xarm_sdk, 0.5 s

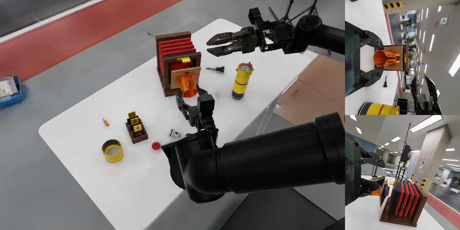R 520 -89 255, 65 74 -17, 11 -31 -94, 35. L 518 9 105, 85 -52 -8, -52 -85 1, 62. Camera 73 535 789, 45 -44 -77, -70 -71 0
right.set_servo_cartesian([520.2, -88.9, 254.7, -100.3, -16.3, -38.2])
right.set_gripper_position(322)
left.set_servo_cartesian([517.7, 9.4, 104.7, 172.9, -85.5, -24.2])
left.set_gripper_position(568)

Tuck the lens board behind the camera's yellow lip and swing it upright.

right.set_servo_cartesian([536.5, -78.7, 237.9, -111.0, -5.7, -51.4])
right.set_gripper_position(64)
left.set_servo_cartesian([517.3, 10.7, 103.5, 175.1, -85.5, -26.3])
left.set_gripper_position(184)
